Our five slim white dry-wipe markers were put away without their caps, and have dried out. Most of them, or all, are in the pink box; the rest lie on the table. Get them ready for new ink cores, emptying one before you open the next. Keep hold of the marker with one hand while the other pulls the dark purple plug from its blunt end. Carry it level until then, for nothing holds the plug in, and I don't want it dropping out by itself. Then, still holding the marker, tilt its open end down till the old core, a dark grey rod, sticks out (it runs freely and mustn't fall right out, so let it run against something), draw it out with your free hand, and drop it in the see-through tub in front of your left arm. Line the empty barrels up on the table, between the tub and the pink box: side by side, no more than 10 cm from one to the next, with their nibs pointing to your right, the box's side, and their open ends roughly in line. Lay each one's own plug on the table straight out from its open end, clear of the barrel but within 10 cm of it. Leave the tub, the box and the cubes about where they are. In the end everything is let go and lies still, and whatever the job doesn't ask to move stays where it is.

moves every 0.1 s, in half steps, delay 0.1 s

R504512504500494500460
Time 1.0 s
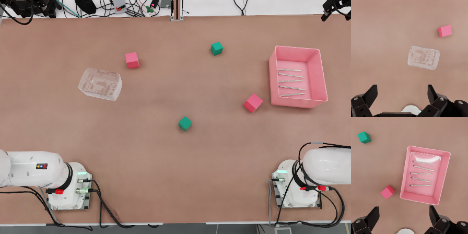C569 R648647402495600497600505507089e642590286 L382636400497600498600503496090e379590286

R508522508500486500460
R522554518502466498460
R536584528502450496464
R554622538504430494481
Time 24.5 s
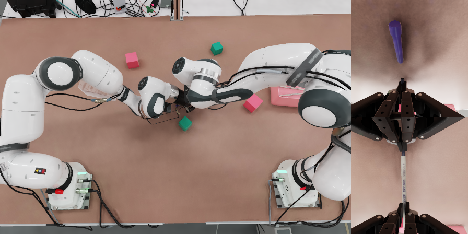C569 R558738371556583502497500600009e601611315 L534755369574567501498500600004e402647349

R520422498 L444468494
R522428494 L432454492
R522440492496500504491 L422440488
R512482490494500518491 L404422489500502504497
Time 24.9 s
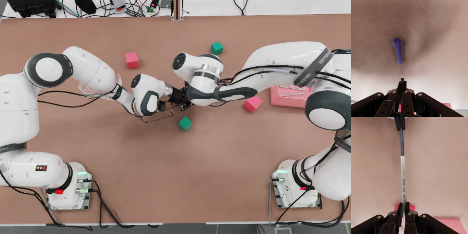C569 R559730372556583504497497600009e604608313 L526750370574567502497501600004e393641349

R504518490492500532491 L388410491502502508497
R490552490490500548491 L360416503502502522497
R482570488490500556492 L338428515502502534497
R476574486492500562492 L318440529500498546497
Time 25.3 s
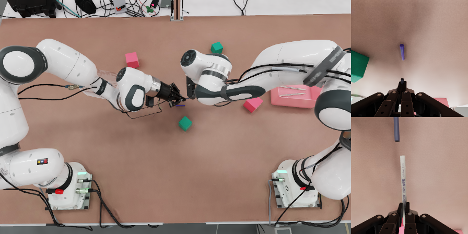C569 R556737373539592503497498600009e608606312 L509739370571571499500501600004e381627343

R472572484492500562492 L310444537500496552497
R472564484494500558492 L310442543502494556497
R472556486496500552492 L314440545504494556497
R476542490496500536492 L320438547506494554497
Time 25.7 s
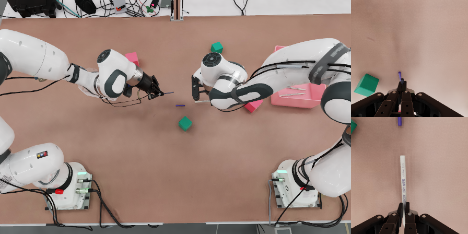C569 R552750372510600501498499600009e612605314 L479734376549587497501503600004e375607325

R478532492496498522492 L326436547506494552497
R480524494496498512492 L332442549506494542497
R476518496496498508492 L338448553506496534497
R480512498496500506492 L344462557508498518497
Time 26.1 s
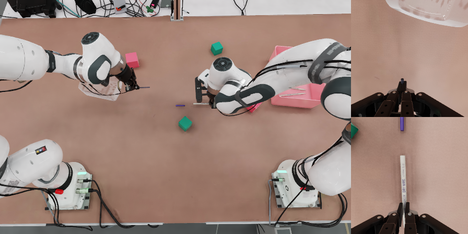C569 R551755371502600501498499600009e613606317 L448729383524597497497504600004e378596307

R484506500496500504492 L348474561508502506497
R486500502496500504521 L348482565506504498497
R486498502496500504521 L348488569506504494497
R486496504496500504521 L366492565506504492497
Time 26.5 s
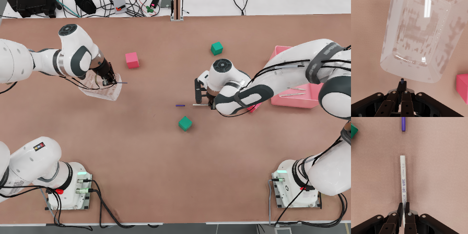C569 R550756371501600501498499600020e613606317 L420729389518598498496503600004e379593300

R486498504496500504509 L384498561506504492497
R488484504 L422508550506504490497
R490470506 L452518542506506490497
R506434508 L486518536506508490497
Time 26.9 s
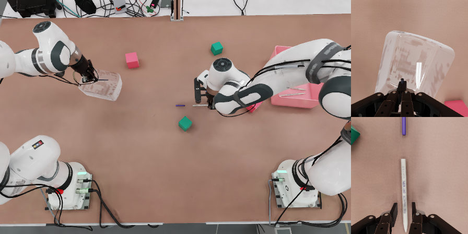C569 R548755371499600500498500600029e614606317 L399731393518598498494503600004e374594301

R522396508 L506516534506508492497
R574378518 L520508538508508492523
R618370527 L524500540510508492523
R666386533 L526494540510506492523
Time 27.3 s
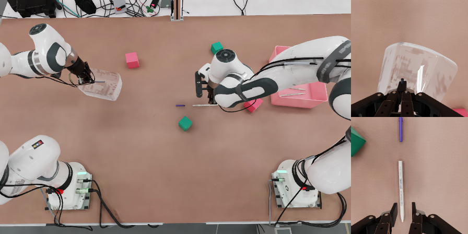C569 R552743375498600499497501600029e619601312 L396734392518598496495505600017e372594302

R696406533 L526492540510506492510
R710422529 L524492540510506494500
R710428529 L524492540510506494500
R704434529500502496500 L526494536508506494500
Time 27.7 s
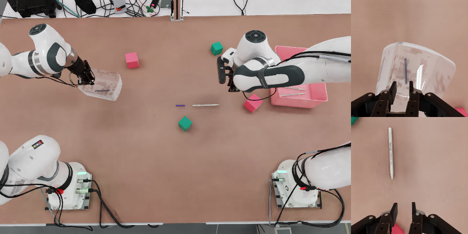C569 R580731384499600499497501600029e629595302 L397733394519598498496502600027e371595303

R698440529 L522496528504504494500
R696454529 L516498518502502494500
R696468529 L506500510
R696482531498504500500
